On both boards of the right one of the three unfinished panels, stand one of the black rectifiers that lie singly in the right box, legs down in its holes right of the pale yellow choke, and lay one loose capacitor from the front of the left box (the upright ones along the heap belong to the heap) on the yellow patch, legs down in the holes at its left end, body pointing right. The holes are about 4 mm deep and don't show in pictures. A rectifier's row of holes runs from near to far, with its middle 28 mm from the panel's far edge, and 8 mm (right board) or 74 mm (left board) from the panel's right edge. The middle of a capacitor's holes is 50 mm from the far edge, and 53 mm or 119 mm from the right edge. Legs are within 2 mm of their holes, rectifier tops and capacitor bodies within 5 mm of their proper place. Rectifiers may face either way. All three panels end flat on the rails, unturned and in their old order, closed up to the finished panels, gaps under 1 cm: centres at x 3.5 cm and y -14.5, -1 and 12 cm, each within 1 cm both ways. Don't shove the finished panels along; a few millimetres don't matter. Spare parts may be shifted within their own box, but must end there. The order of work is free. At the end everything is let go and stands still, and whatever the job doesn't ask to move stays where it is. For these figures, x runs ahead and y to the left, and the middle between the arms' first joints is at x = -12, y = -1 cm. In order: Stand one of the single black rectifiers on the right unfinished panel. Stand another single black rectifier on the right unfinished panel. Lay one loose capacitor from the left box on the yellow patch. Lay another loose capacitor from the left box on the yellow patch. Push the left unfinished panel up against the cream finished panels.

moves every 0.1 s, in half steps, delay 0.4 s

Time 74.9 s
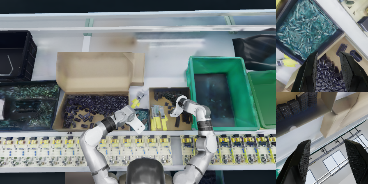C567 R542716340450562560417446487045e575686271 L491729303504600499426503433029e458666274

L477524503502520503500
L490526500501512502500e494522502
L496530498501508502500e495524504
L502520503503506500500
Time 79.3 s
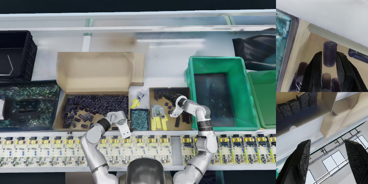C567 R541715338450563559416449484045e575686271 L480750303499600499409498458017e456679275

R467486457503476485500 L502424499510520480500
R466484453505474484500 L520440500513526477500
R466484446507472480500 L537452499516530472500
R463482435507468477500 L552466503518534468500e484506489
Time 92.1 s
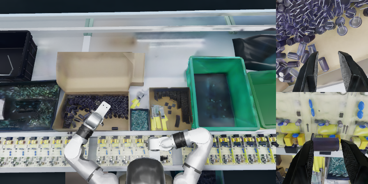C567 R522731276502599511400503493035e564668277 L449732313486594532582528451027e441677263

L494500502
L494500502
L496500501
hold
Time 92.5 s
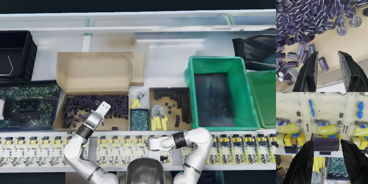C567 R522731276502599511400503493035e564668277 L449733313486594531583528451027e441677263

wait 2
L482502483493486500500
L464504467486470501500
L457508455480458500500
L460510455479456499500
L478508469485472497500
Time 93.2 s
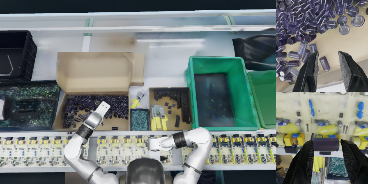C567 R522731276502599511400503493035e564668277 L447733313484594531583530452027e441677263

L487512477485472497500
L489514479483468498500e516496518
L489522483485470497500e517500519
L492526486489480499500
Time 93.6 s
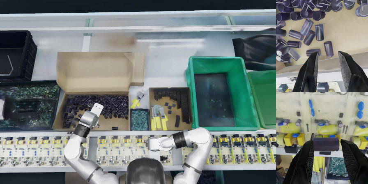C567 R522731276502599511400503493035e564668277 L440734307477596518591528469027e441677264

L494528492494488499500
L499522496496492498500
L500518497496494498500
L502518499
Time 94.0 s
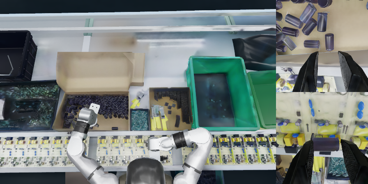C567 R522731276502599511400503493035e564668277 L437736304476597507595525482027e444677266

L500518497497496500500
L495518496497496502500
L498512497
L502508499
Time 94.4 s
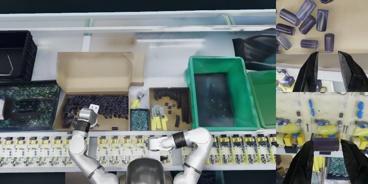C567 R522731276502599511400503493035e564668277 L437740304477597504596524486027e445679267

L502504499
L502504499
L500502497
hold
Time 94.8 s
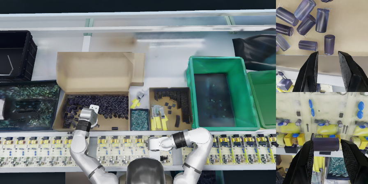C567 R522731276502599511400503493035e564668277 L437741304475597503596525488027e445680268

hold
R496500495
R495502491497500500500
R494500489
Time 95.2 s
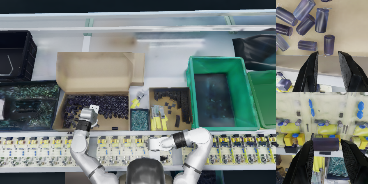C567 R522731276502599511400503493035e564668277 L437742303475597502596525488027e445680268

R496502495
R498504497
R500508500
R501512502498502501500
R500516500
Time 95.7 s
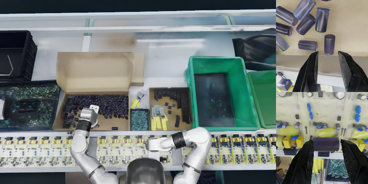C567 R522732275502599510400503493035e563669277 L436742303475597502596525488027e445680268

R500514503501504502500
R500514503
R500514503
R500512500
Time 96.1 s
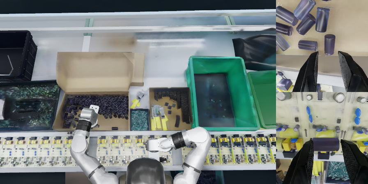C567 R522733274502600509400502493035e563669278 L436742303475597502596525488027e445680268

R501510502500502500500
R500510503
R500510503
R500508503501502502500
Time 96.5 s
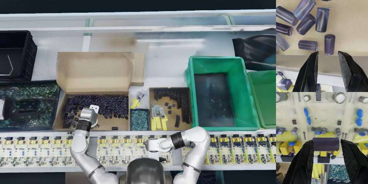C567 R522735274502600509400502495035e562671278 L436742303475597502596525488027e445680268

R500506503
R500506503
R500506503
R500506503
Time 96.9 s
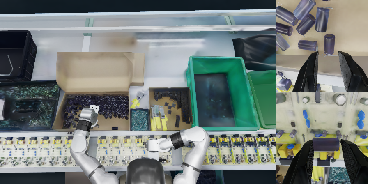C567 R522736274502600509400502495035e562672278 L436742303475597502596525488027e445680268

R500506503
R500506503500502503500
R498506501
R500506503
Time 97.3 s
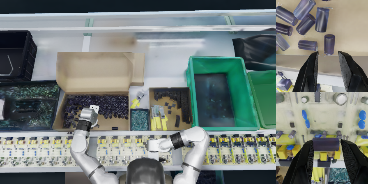C567 R522737275502600509400502496035e562672279 L436742303475597502596525488027e445680268

R500508503
R501510502
R501508502
R501504502
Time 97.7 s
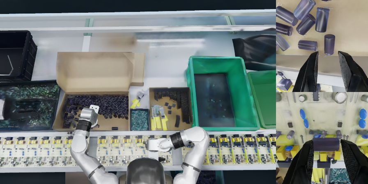C567 R521737275501600509400501497035e562673279 L436742303475597502596525488027e445680268

hold
hold
hold
R500502500 L499512498
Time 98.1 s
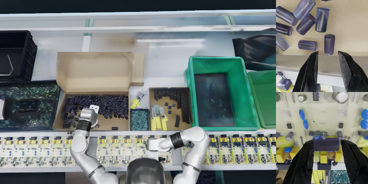C567 R521738275501600509400501497035e562673279 L436742303475597502596525488027e445680268

R500502500 L498522497
L498528497502500499500
L497522500
R500502500 L497518500
L494514499
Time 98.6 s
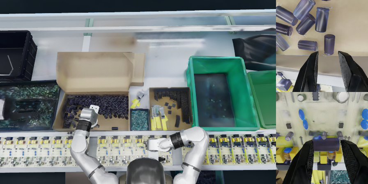C567 R521739275501600509400501497035e562673279 L436743303475597502596525488027e445681268

L493516500
L491516502
L490516500
L492514499
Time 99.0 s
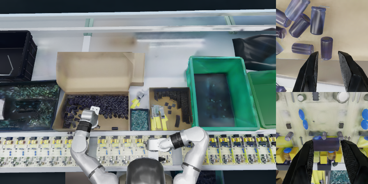C567 R521739275501600509400501497035e563673279 L437746303477597502596523488027e445683268

L493510498
L492506499
R499502498499500498514 L493504498500500500495
R499502498499500498506 L493502498500500500495
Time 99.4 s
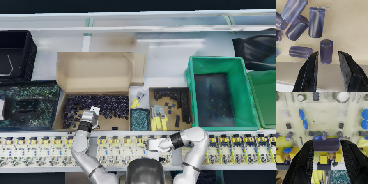C567 R521739275501600509400501497035e562673279 L437749303477597503596523487027e445683268

L494502499501500502490
L492500499500498503490
L493500500500498503490
L497500500500498500492
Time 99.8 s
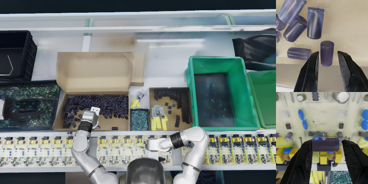C567 R521739275501600509400501497044e562674279 L437749303478597503597522487023e445684268

L499500498500500500495
L502500499500502500495
L500500500500500500505
hold
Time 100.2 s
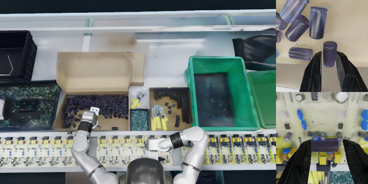C567 R521739275501600509400501497041e562674279 L436749303476597503596524488017e445684268

hold
hold
hold
R500488500 L504486499
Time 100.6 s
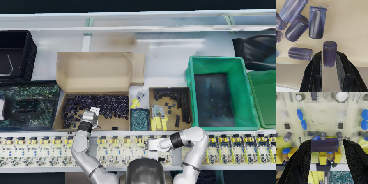C567 R521739275501600509400501497041e562674279 L436749303476597503596524488017e445684268

R502476499 L507474500
R500456497 L516450498
R500444493 L520436497
R504446489502486503500 L525444506507502482500
R511456484504472505500 L528460516512504466500
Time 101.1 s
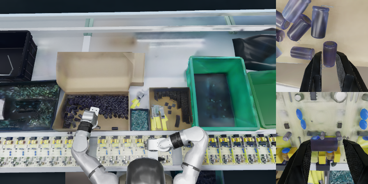C567 R521738275500600509400501497041e562673279 L435748303475597503596525488017e445683268

R510464490506462505500 L537476522515506458500
R502466496508456504500 L545480526515508458500
R496466505510456503500 L564486524513510455500
R493468510510456503500 L574486524512510453500
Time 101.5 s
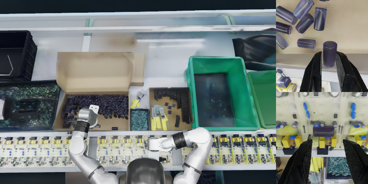C567 R522729275498599511400499492041e565667276 L439739303485599505598516489017e444679266

R489468516510460503500 L579486517509510453500
R488470517511460501500 L582484515506510452500
R486468518514460502505 L584482511503512452500
R487468515514460502505e500498500 L586482510501514452500
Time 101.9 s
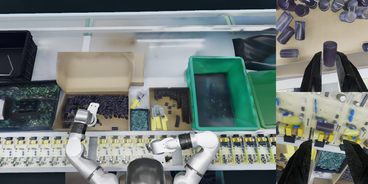C567 R522723274494599514406499467041e568663273 L449736307511599512598491485017e442677265

R485468514515462503500e500500500 L583480509499514453500
R487468513515462503500 L580480506499512453500
R489468511518462501500 L580480502497512454500
R490466510520464503500 L580478499497512454500
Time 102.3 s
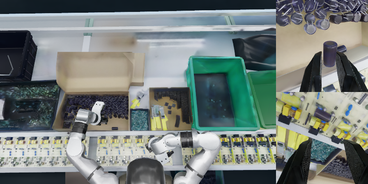C567 R520718276488598517416500445045e569661272 L463734309539591512591464478017e443678266

R490466507520464503500 L583472499496514452500
R490464507520464503500 L580470496496514452500
R490464507520464503500 L578468490496514452500
R493464508521466504500 L573468484496512452500
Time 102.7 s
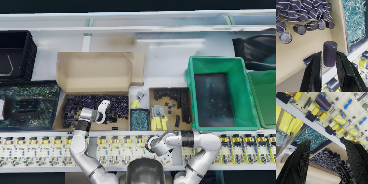C567 R518713277483596523431505428045e568660272 L476731309563578506576441473017e446681268

R495464509521466504500 L573462480497512450500
R493464510522466503500 L575454476500514447500
R493466510522466503500 L568452470500516447500
R496468511524466505500e507512502 L563448464500516447500
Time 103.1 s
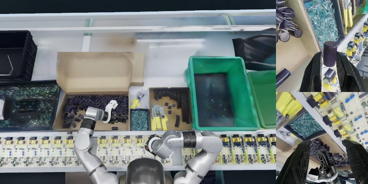C567 R516707277475593528449512415045e569658271 L489728307580559498556423471017e448684270

R499472511524466505500e508518504 L555446460500514447500
R497476510524466505500 L549444455501514446500
R493492513522472503500 L539442452503512448500
R491508515520478503500 L533444452503510452500e484540472
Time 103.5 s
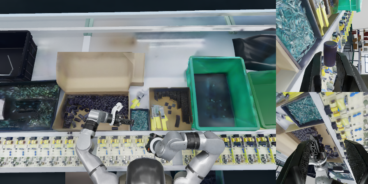C567 R515702278467589532465520408045e570658270 L498724302592538491534411470017e448687270

R491514515514484502500 L525450460502508460500e488538474
R495506514510492503500 L520454470504506469500
R497500510 L516462475506504478500
R499498506 L513468475504504479500
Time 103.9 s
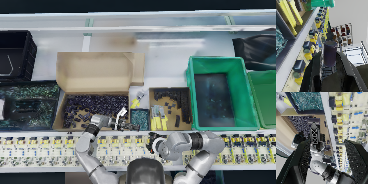C567 R514701279458584535485531406045e571662271 L506717293598508483503404471017e446693266

R501500504 L511468481503502480500
R501500504 L509472485502502483500
R501500504e505490494 L507476487502500486500e499522486
R501500504e504488492 L506478488502500486500e499524486
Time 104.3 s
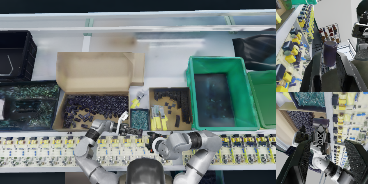C567 R513701280456582536488534407045e570665273 L508713288598495481490405470017e444698263

R501500504 L506478488503502488500
L506478488504502489500
L506482488501502492500
L504484492501502492500
